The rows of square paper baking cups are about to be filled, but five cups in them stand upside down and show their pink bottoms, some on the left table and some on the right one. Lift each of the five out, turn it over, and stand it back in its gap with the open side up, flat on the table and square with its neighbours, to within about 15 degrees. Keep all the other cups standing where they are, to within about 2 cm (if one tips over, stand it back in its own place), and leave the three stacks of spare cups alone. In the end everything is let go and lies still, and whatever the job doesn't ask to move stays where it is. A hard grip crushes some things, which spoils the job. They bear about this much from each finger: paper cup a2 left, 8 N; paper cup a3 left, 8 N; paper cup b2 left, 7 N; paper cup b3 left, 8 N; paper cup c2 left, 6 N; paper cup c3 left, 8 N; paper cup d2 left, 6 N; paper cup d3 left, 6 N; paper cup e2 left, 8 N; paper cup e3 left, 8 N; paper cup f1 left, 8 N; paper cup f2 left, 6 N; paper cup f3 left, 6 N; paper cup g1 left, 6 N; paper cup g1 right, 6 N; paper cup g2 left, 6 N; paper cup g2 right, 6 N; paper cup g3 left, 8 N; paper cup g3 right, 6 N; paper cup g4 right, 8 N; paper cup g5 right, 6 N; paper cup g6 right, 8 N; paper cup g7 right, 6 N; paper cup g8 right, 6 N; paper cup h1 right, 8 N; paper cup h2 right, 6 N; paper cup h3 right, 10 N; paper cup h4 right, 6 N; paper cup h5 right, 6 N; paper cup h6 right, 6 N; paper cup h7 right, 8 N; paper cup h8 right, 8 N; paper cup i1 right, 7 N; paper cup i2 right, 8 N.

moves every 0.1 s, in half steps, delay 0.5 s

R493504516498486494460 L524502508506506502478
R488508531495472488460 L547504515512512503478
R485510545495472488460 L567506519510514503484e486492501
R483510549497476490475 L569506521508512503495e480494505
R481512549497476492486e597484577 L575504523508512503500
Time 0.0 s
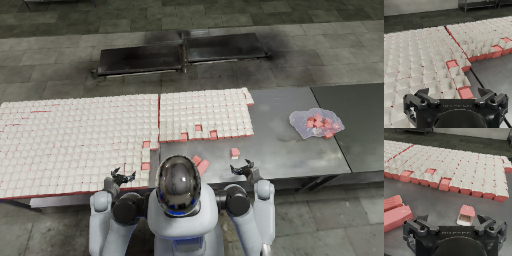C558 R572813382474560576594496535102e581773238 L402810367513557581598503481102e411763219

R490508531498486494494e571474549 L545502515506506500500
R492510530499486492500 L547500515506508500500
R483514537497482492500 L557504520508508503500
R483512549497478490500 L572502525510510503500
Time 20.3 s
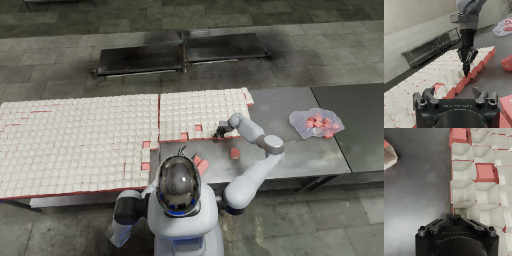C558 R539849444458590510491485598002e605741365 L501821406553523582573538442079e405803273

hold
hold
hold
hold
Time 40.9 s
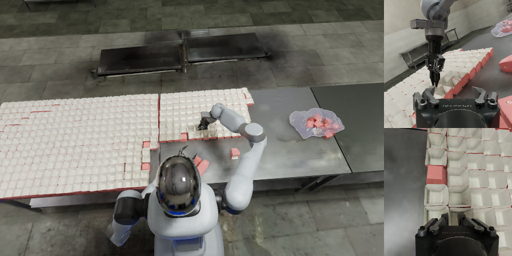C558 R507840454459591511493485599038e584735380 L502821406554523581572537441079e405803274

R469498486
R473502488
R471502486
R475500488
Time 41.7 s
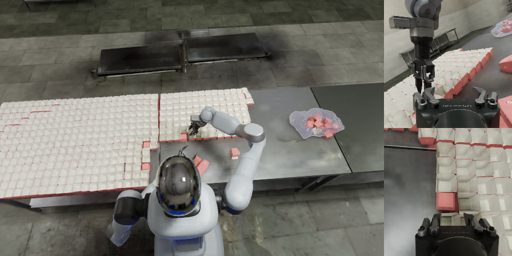C558 R492838446459591511494485599047e583736380 L502821406554523581572537441079e405803274

R486498495
R486498495
R490498497
R492496499
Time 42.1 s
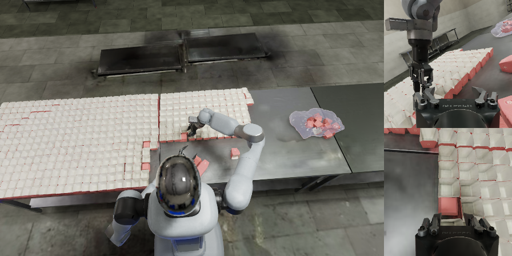C558 R489839445459591511495485599047e582737381 L502821406554523581572537441079e405803274

R496496502
R496496502
R496496502
R496496502
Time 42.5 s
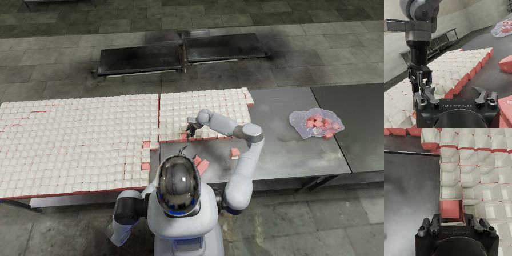C558 R488839444459591511495485599047e582737381 L502821406554523581572537441079e405803274

hold
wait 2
R490510501
R482520501
R482530499500496500500
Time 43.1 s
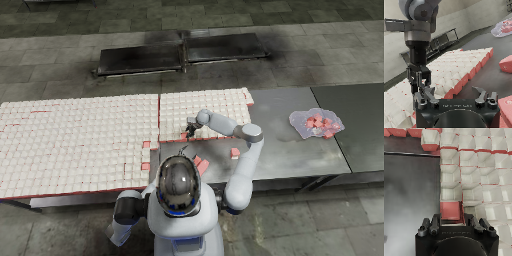C558 R487839444459590511495485599047e581738381 L502821406554523581572537441079e405803274

R488532499
R498536500
R502536500
R504526500
R504516500
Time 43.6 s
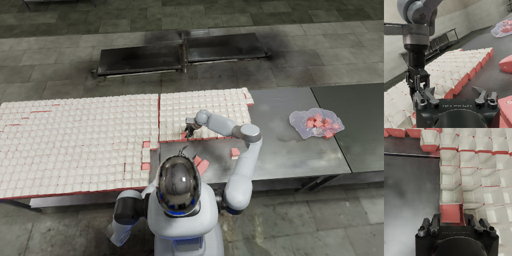C558 R484842444458590511494485599047e579739382 L502821406554523581572537441079e405803274

R504508500500498500491
R504504500500498500491
R504504500500500498493
R504504498
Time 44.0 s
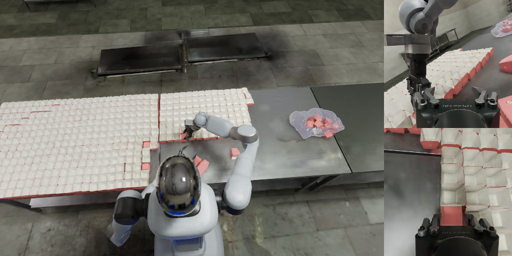C558 R483847444458590511493485599047e576742382 L502821406554523581572537441079e405803274

R504504498
R504502498
R504494500
R504484500
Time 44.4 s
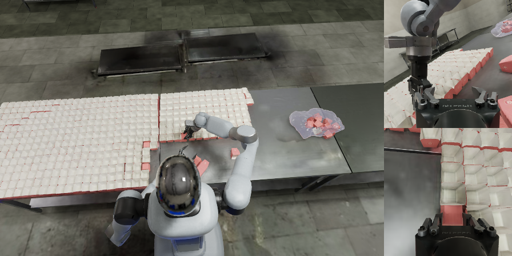C558 R483848444458590511493485599041e576743382 L502821406554523581572537441079e405803274

R504466502500498500500
R502450506
R500434506
R498426504500498502500
R509426493497512510500
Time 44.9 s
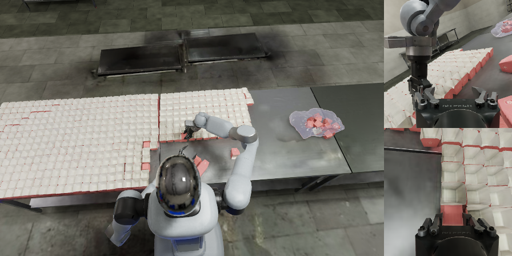C558 R484848444459591511493485599041e577742382 L502821406554523581572537441079e405803274

R525432482495528518500
R542448465495532522500
R543460455495530522500
R526480466497518514500
